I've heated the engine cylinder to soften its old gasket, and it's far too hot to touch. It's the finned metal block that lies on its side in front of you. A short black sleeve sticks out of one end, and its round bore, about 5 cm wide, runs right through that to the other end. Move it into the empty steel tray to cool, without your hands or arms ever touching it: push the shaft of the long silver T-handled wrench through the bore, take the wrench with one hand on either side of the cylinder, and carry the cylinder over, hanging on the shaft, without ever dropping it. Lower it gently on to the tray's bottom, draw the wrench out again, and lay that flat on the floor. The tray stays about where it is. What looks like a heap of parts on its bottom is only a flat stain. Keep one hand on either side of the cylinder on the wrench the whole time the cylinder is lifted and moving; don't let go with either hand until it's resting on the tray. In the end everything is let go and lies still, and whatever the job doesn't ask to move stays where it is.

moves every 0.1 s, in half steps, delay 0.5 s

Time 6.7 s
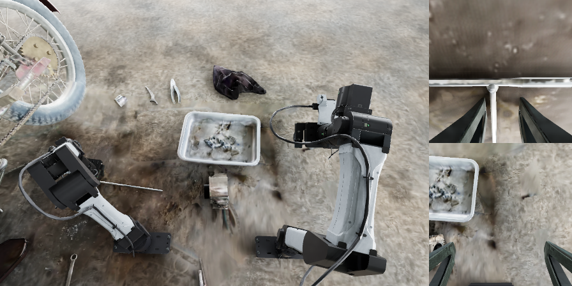C559 R572641340501587549600501497098 L377719337499600502513499599037

L513510485496502496500
L515512487496502496500
L513512485496502496500
L513512485496502496463
L513510485496502496463
L515512489497502494487
L517510491497500494494
L517510491497500494494
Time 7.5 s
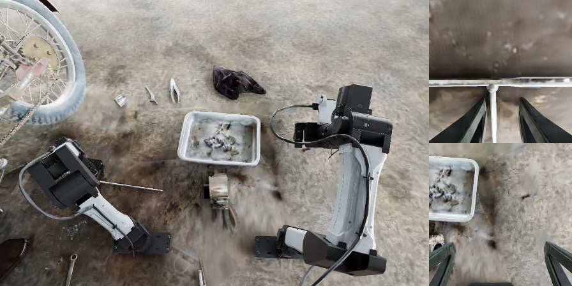C559 R572641340501587549600501497098 L377719337499600502513498599036

L517510491497500494494
R496506499500494500500 L515502492
R491514495500490500500 L515496492
R478530488500476503493 L519470491
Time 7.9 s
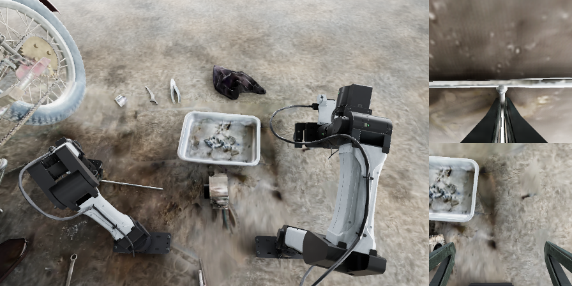C559 R572641340501587549600501497098 L377719336498600501514500599007

R467538483503462506493 L525446490496498496494
R457542479505452507491 L541428491494496500494
R452542478507448507494 L540412504499494507494
R461526486509458505500 L526422516505494513494
R463522488509460505494 L536442511505490513494
